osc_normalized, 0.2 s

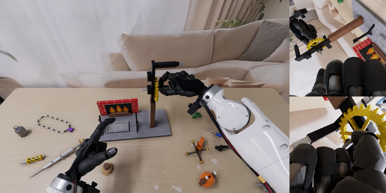R 568 -63 252, -6 98 -20, -99 -9 -12, 5, tips -1 -143 195, 14 -152 193, -4 -123 119, -5 -129 104, 21 -117 96. L 380 73 193, 26 -95 17, 95 23 -20, 94, tips -69 97 197, -43 217 202, -4 127 108, 4 136 94, 15 128 80. Camera 161 -10 622, 70 1 -72, 0 -100 -1

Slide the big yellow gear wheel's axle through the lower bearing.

[0.000, 0.001, 0.003, 0.000, 0.000, 0.000, 0.56, -0.029, 0.026, 0.014, -0.015, -0.036, 0.026, 0.000, 0.000, 0.000, 0.000, 0.000, 0.000, 0.000, 0.000, 0.000, 0.000, 0.000, 0.000, 0.000, 0.000, 0.000, -1.00, 0.000, 0.000, 0.000, 0.000, 0.000, 0.000, 0.000, 0.000, 0.000, 0.000, 0.000, 0.000, 0.000, 0.000, 0.000]
